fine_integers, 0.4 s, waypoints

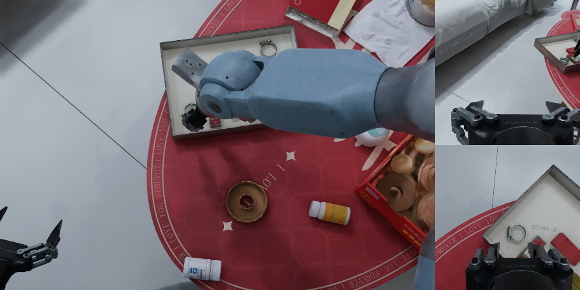R 499 38 68, 16 21 -96, 79 -62 0, 48. L 299 330 129, 77 -22 -59, -25 -97 3, 104. Camera 163 4 1101, 25 -1 -97, -2 -100 0
49934,3755,6814,-26986,-13155,-3631,4835,29894,32980,12918,26639,-3244,13377,10360

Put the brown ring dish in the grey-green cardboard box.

35837,-5261,7722,-25168,-16005,-3379,4875,29894,32980,12918,26639,-3244,13377,10360
